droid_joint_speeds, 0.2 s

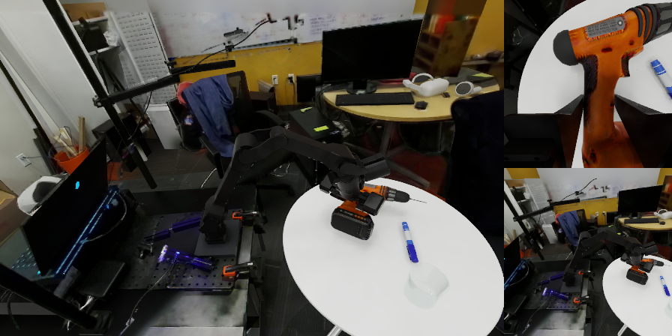R joints 4 124 92 -43 -15 -42, 464 78 85, 24 28 -93, 74 -67 -1, 40. Camera 259 -464 706, -15 77 -62, 98 5 -16

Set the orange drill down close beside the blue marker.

[0.00, 0.20, 0.32, -0.09, 0.06, 0.12, 1.00]
